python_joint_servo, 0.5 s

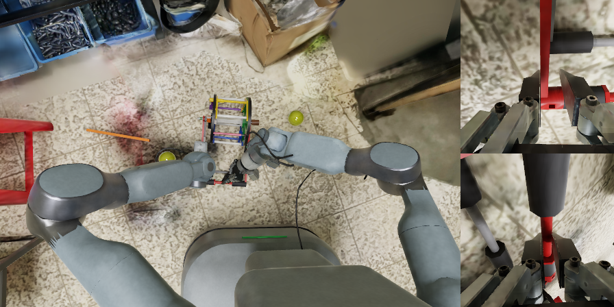R joints -10 82 -86 59 -112 24 39, 224 137 65, -49 53 -69, -80 6 60, 10. L joints -4 -44 98 -97 -134 18 -39, 255 223 66, -11 -2 -99, -7 -100 2, 19. Camera 293 200 1105, 5 -9 -100, -1 -100 9
right.servo_j([-0.171, 1.424, -1.499, 1.032, -1.954, 0.421, 0.672])
right.gripper.move(0.010)
left.servo_j([-0.074, -0.770, 1.715, -1.701, -2.332, 0.307, -0.686])
left.gripper.move(0.019)

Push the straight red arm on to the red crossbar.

right.servo_j([-0.177, 1.421, -1.502, 1.040, -1.966, 0.402, 0.640])
right.gripper.move(0.000)
left.servo_j([-0.142, -0.718, 1.709, -1.786, -2.363, 0.331, -0.744])
left.gripper.move(0.018)
